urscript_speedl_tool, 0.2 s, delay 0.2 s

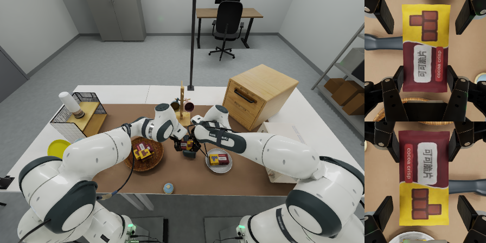R 43 804 494, -41 91 -2, -3 1 100, 87. L -20 804 491, 22 97 -1, 5 -2 -100, 66. Camera 964, -1 76 65, 100 1 0

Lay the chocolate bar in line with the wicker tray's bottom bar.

speedl(in_tool([-0.078, -0.011, -0.054, 0.00, 0.00, 0.00]), a=5) # right
rq_move(0) # right
speedl(in_tool([-0.125, -0.008, -0.019, 0.06, 0.01, -0.15]), a=5) # left
rq_move(178) # left
